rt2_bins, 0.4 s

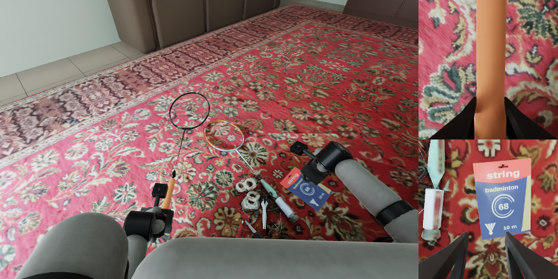R 496 -278 158, 26 0 -97, 63 -76 17, 38. L 353 237 98, 45 -3 -89, -8 -100 -1, 27. Base. Camera 62 55 795, 69 4 -72, 4 -100 -2

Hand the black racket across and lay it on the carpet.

0 127 118 126 125 130 138 149 114 162 111 126 142 129 255 128 128 128
